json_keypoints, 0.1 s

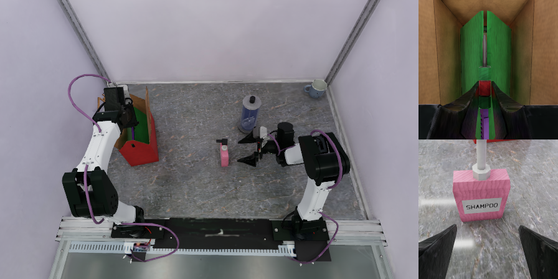R 306 -95 68, 6 99 -10, 100 -6 0, 82. L 388 350 176, 66 15 -74, 22 -98 -1, 14. Camera -153 -5 970, 50 4 -87, 2 -100 -4
{"right": {"points": [298.7, -213.9, 80.8, 255.3, -91.5, 68.2, 357.3, -98.0, 68.5]}, "left": {"points": [308.9, 331.5, 263.8, 391.9, 333.5, 175.4, 384.4, 366.6, 175.7]}}

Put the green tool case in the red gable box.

{"right": {"points": [295.8, -213.8, 79.5, 247.6, -92.8, 69.0, 350.9, -95.9, 67.5]}, "left": {"points": [302.1, 331.2, 251.3, 385.0, 340.6, 164.4, 380.4, 360.1, 164.4]}}
